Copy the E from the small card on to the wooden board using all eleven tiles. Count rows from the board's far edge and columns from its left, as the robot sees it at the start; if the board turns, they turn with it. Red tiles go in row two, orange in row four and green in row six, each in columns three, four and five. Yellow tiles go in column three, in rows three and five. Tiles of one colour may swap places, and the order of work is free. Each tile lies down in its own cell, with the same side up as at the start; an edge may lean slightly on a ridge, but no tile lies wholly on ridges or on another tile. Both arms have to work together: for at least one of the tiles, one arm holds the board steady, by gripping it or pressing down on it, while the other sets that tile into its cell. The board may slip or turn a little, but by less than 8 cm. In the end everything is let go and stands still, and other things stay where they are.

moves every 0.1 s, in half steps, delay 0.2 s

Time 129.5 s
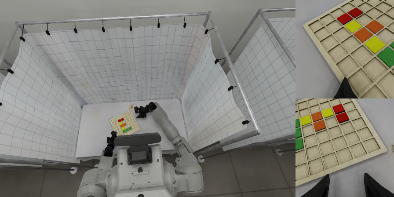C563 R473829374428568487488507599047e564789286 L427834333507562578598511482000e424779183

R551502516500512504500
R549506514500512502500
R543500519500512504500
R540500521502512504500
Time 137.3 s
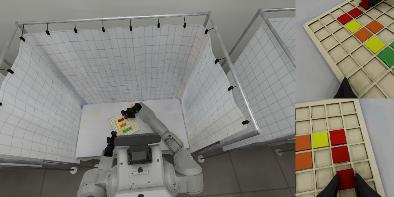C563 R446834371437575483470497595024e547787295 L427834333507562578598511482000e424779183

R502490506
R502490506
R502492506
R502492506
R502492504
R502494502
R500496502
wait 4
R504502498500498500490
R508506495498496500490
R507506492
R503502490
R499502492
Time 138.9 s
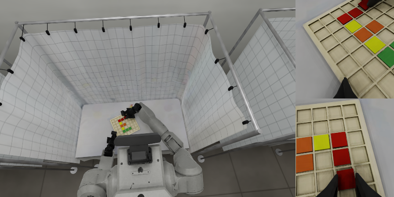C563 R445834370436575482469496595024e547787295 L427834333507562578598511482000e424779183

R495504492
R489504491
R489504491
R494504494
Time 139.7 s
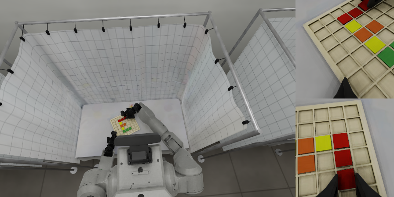C563 R445834370436575482469497595024e547787295 L427834333507562578598511482000e424779183

R498502496
hold
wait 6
R502500500500500500514
R502500500500500500509
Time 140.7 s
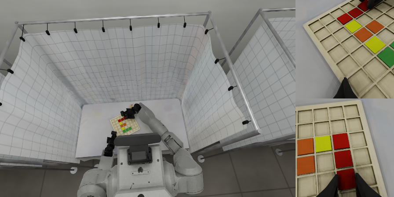C563 R444834370436575482469497595024e547787295 L427834333507562578598511482000e424779183

R502490500500500500506
R500480502
R508468505502508500500
R516464505502514502500
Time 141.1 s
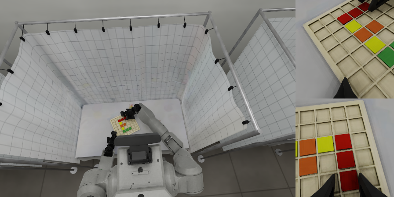C563 R444834368437575481469498595032e547787294 L427834333507562578598511482000e424779183

R536472501500526504515
R560488503498536504515
R573504496496540502509
R571510488494540504500
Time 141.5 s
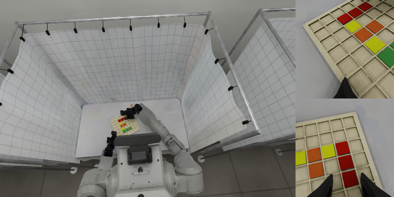C563 R446826368433574489481497598042e550789289 L427834333507562578598511482000e424779183

R567506487496540504500
R567502491498540504500
R565502489498538506500
R565502489498540506500
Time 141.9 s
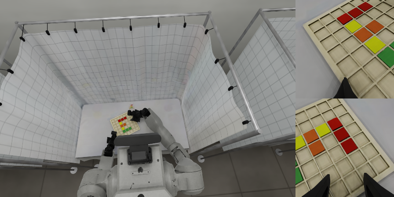C563 R461828368432573507510500600046e557794273 L427834333507562578598511482000e424779183

R563502489498540506500
R561502487498540506500
R559500489500540506500
R557498488499540508500
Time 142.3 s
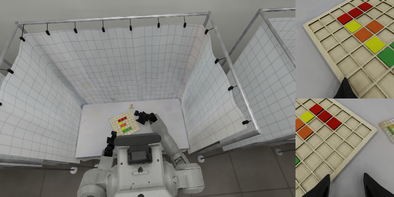C563 R475828367434571526538501593046e559796256 L427834333507562578598511482000e424779183

R557500486499538508500
R561500489500540506500e439494413
R561498491500540506500e430492416
R557498490499542508500
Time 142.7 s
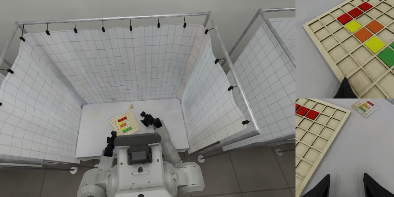C563 R488828366441568543561503579046e553796239 L427834333507562578598511482000e424779183

R555498490501540508500
R557498490501540508500
R561498493502542506500
R559496493504540506500e461482455
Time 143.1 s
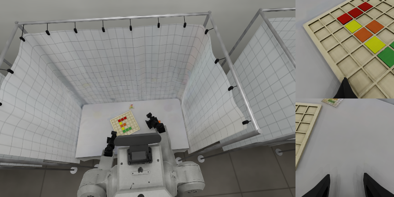C563 R501828364453566559581506558046e541794225 L427834333507562578598511482000e424779183

R531496494502524506500e498492474
R531502494502520502500
R546504502504524500500
R542502501504526502500e491492481
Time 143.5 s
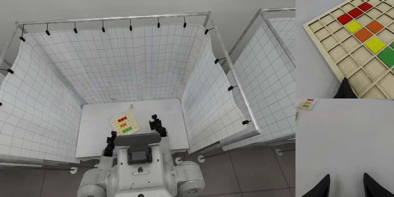C563 R509828363465564569592509538046e533791217 L427834333507562578598511482000e424779183

R516502497500516504500e519498489
R516502499502512500500
R530506502502514498500
R528508502502516500500e515500493
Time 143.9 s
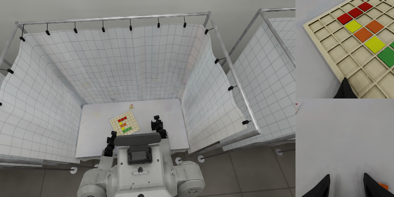C563 R514829362474563573596510525046e532790214 L427834333507562578598511482000e424779183

R514506501502514502500e525502494
R512504501504510500500
R524508502502510498500
R520512500500512500500e522502498
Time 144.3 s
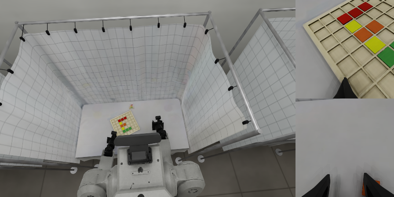C563 R517830362481561577598511516046e533790212 L427834333507562578598511482000e424779183

R512506503502508500500e536504501
R506500502
R512500503
R510500505
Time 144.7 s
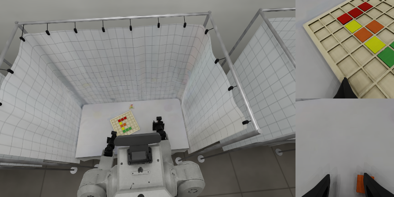C563 R519831362485561578599511511046e536790212 L427834333507562578598511482000e424779183

R508498505
R506498504
R506498504
R504498502
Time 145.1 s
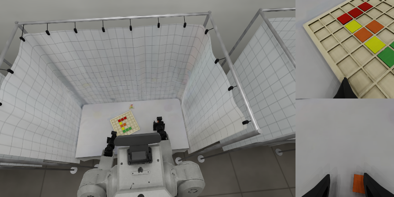C563 R520832362485561578599510511046e538790212 L427834333507562578598511482000e424779183

hold
hold
hold
R512502501500500500494
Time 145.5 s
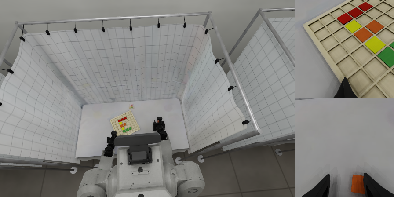C563 R521832362485561578599510511046e538790212 L427834333507562578598511482000e424779183

R522506500500500500494
R518506499
R514508497e542502501
R510508497e548502502
R518510497
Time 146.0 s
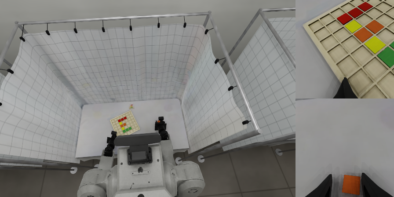C563 R524832362486560578599511509040e540790212 L427834333507562578598511482000e424779183

R514512497
R506512496
R500510496e522500502
R498508498e524502504
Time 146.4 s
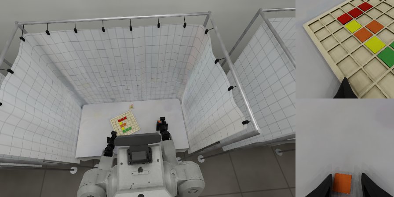C563 R527834362486560579599509510040e546790212 L427834333507562578598511482000e424779183

R498508500
R502506504
R500504506
R500504504498500500476
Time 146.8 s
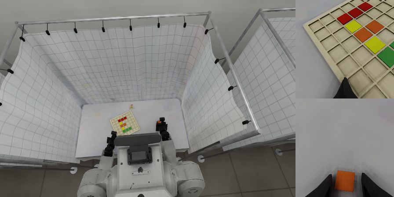C563 R526835362485561578599510511040e549790212 L427834333507562578598511482000e424779183

R500504502498500500476
R498502500498500500487
R498502500500500500494
R498502500500500500494e510500503
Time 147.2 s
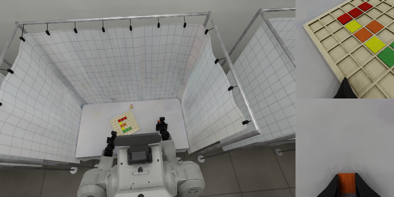C563 R527836363486561578599510510022e549791213 L427834333507562578598511482000e424779183

R500502500500500500494
R502502500500500500504
hold
hold
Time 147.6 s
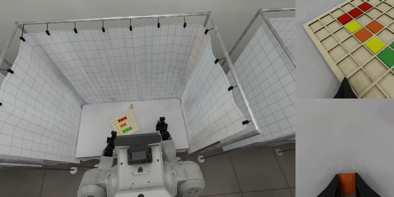C563 R527836363486560578599510510022e549791213 L427834333507562578598511482000e424779183

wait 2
R500490498
R500478498
R500454500
R500434502
R500430502
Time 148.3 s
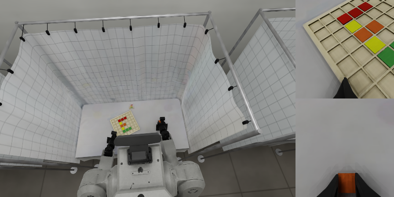C563 R527834362486562578599510510022e550791213 L427834333507562578598511482000e424779183

R500438502
R500464500e510500501
R500484500e512500501
R502494500
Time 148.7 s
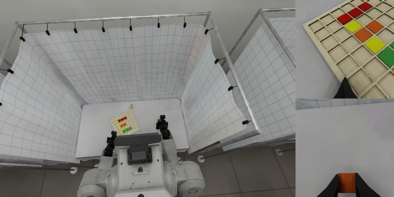C563 R526823363486561578599511510022e550791213 L427834333507562578598511482000e424779183

hold
hold
hold
hold
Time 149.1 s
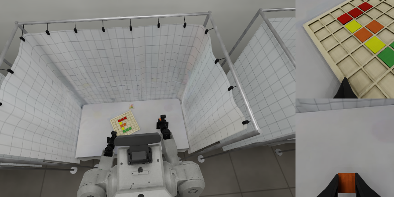C563 R527821363486561578599510510022e551791213 L427834333507562578598511482000e424779183

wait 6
R498498502e502500502
R490496505500496500500e502502506
R479494512502492502500e501504512
R469492518504490502500e503506518
R458486527508486503500e504510526
R447484530510482505500e505510533
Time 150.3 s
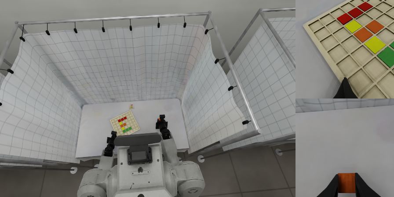C563 R524821363483560578599511512022e551791214 L427834333507562578598511482000e424779183

R443482534510482505500e505512539
R435478535510478505500e505512544
R425474536512474505500e506514551
R421472536512472505500e508514555
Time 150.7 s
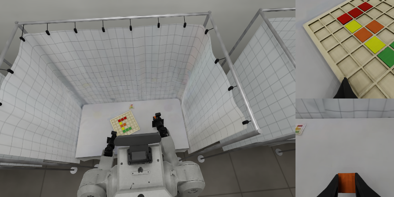C563 R513819368471555578596514525022e552793220 L427834333507562578598511482000e424779183

R417472534512470503500e507512559
R415470531514468503500e507512563
R411470529514466503500e509510565
R410472523512466501500e509508569
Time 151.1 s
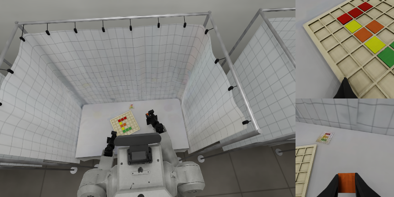C563 R495814373453548574588515546022e553795229 L427834333507562578598511482000e424779183

R410472519512464499500e508508573
R413472513514462499500e510504573
R417476509514460499500e510502575
R423480504512460497500e512500577
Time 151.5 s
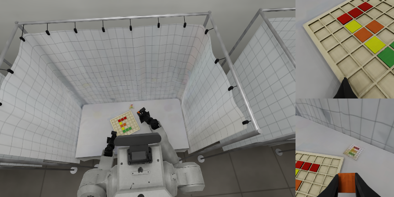C563 R475809375434542563572512568022e554796242 L427834333507562578598511482000e424779183

R428484502511460493500e510498579
R434486497511458493500e510494579
R442490495511460491500e510492579
R452498492511460489500e512490577
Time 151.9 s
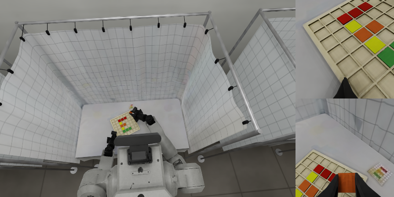C563 R458806373419539543549505587022e556796255 L427834333507562578598511482000e424779183

R461504489509460487500e512486575
R471508492509462487500e512484575
R478510494509462485500e512482575
R489512493507464483500e512480573
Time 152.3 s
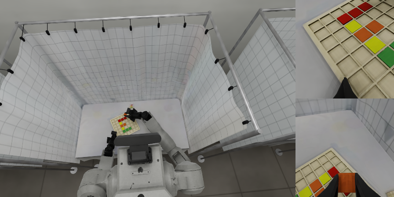C563 R447807368412543520521498598022e558794269 L427834333507562578598511482000e424779183

R498514496505466482500e511478569
R506516498505466482500e511478565
R512520501506470480500e511476563
R518520503506472480500e511476559
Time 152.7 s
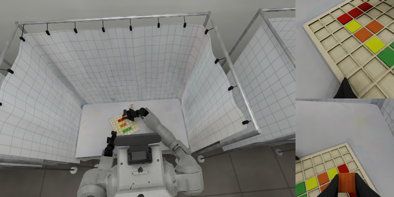C563 R444811364415553498494493600022e560791282 L427834333507562578598511482000e424779183

R524518504504474480500e510476555
R529516510504476480500e510476551
R529514510503478482500e508476547
R531512512503480482500e509478543
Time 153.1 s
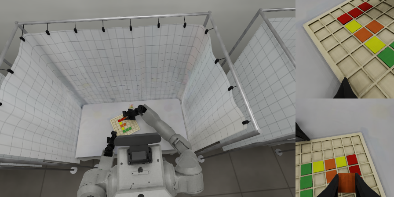C563 R447816362425564483473494596022e562787292 L427834333507562578598511482000e424779183

R531510512501484484500e507478539
R529508512501486486500e507480533
R527506514501488488500e506484529
R523506512501492488500e504486522
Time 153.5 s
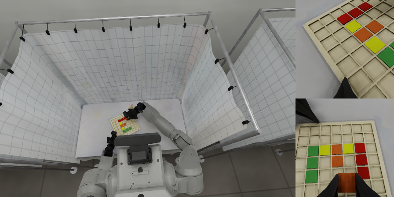C563 R452819362435571473459497591022e563783299 L427834333507562578598511482000e424779183

R515502509503494492500e503490516
R509500507502496496500e501494510
R506500506e502496506
R506500504
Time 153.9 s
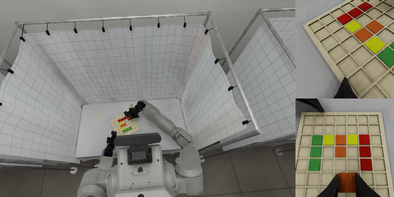C563 R455820363441575470454499589022e564781303 L427834333507562578598511482000e424779183

R504498504
R504498504
R502498504
R502498504
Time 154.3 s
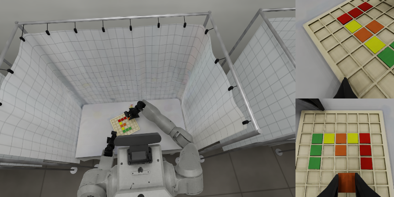C563 R456820363442576470454499589022e564780303 L427834333507562578598511482000e424779183

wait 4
R492510495
R485520491
R485532489498502500500
R489536489
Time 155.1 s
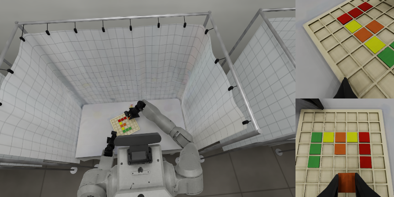C563 R456821364443576470454500589022e564780303 L427834333507562578598511482000e424779183

R489538483
R491536483500502500500
R493524487
R489516487
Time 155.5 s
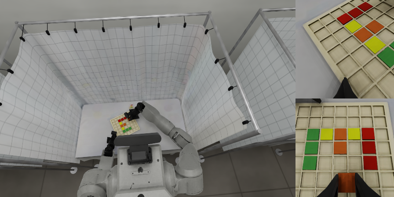C563 R455828362443576471454500589022e563781302 L427834333507562578598511482000e424779183

R485512487
R483512487
R485512487
R487512489
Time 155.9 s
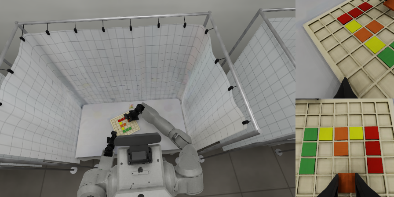C563 R454830361443577471455500589022e562782301 L427834333507562578598511482000e424779183

R489510489
R487510487
R489508489
R493506491
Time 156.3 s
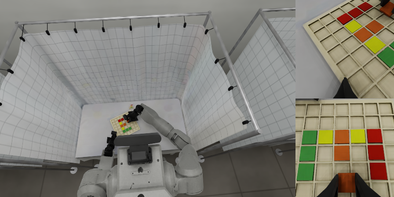C563 R452832360443577471455500589022e561783300 L427834333507562578598511482000e424779183

R496502496
R496502498
R496502498
R496502496
R498502496
hold
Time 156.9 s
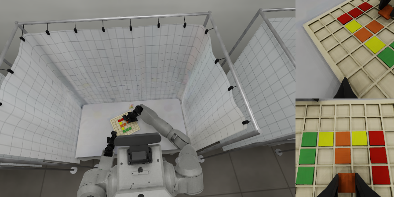C563 R451833359443577471455500589022e560783300 L427834333507562578598511482000e424779183

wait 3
R500504500
R502506498
R502508494
R507508491
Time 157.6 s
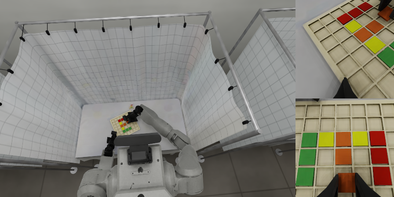C563 R451833359442576471455500589022e560784299 L427834333507562578598511482000e424779183

R505506488
R505506490
R497504490
R493504491
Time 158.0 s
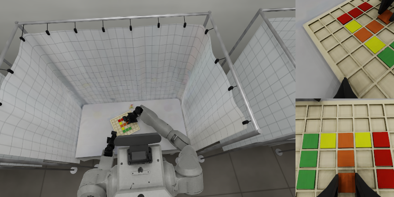C563 R451834357442576471455500589022e560784298 L427834333507562578598511482000e424779183

R491502491
R492504493
R496504494
R496504494
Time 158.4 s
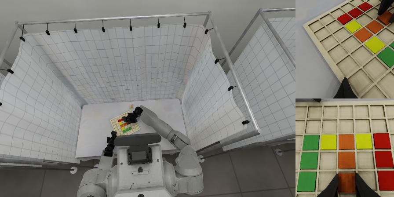C563 R451834357442576471455500589022e560784298 L427834333507562578598511482000e424779183

R498502494
R498502496
R500502496
R500502496
R500502496
R500502496
R500502496
hold
R500504498
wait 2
R500500498500498500514
R500498498500498500510
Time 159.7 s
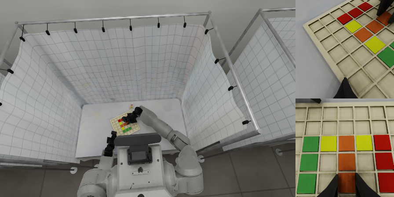C563 R450834356442576472455500590022e560784298 L427834333507562578598511482000e424779183

R500492498500500500506
R500484498
R481476517494500504500
R461470531487500509500
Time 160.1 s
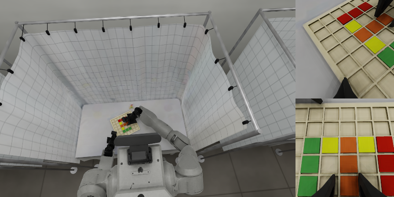C563 R449835355443577471455500589032e559784298 L427834333507562578598511482000e424779183

R445472536485500513500
R443476540489500513500
R455482537489500509500
R467488534491502507500
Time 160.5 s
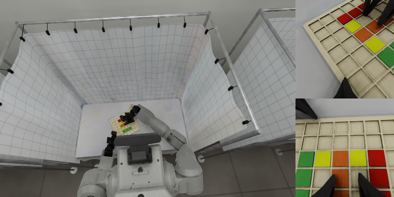C563 R442833357439571464454506589032e552783301 L427834333507562578598511482000e424779183

R474486528494502506500
R480486525496502506500
R488488521
R492488521498502504500
